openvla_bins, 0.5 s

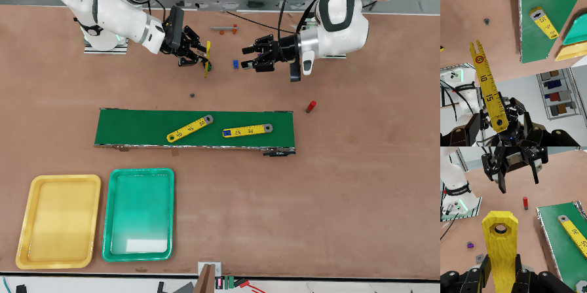R -53 -315 905, 81 16 56, -9 98 -15, 34. L 79 -290 857, -94 8 34, -10 87 -48, 59. Camera 1036, 1 -32 -95

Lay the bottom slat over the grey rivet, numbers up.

137 134 142 107 133 119 0 108 122 129 147 118 125 172
